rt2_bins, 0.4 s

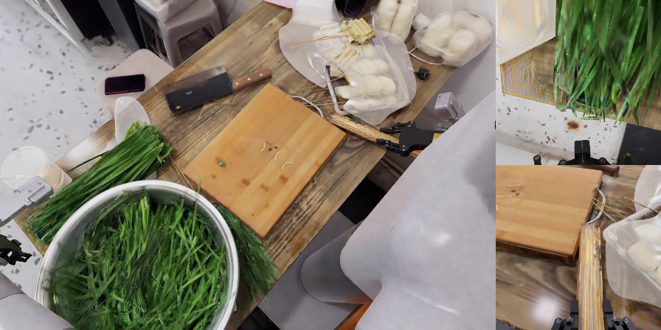R 153 -270 36, 82 29 -50, 34 -94 0, 25. L 570 512 66, 28 4 -96, -95 -14 -29, 0. Camera 141 236 751, 27 -27 -92, -72 -69 0

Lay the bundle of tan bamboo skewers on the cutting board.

0 126 134 152 129 127 135 255 128 128 128 128 128 128 255
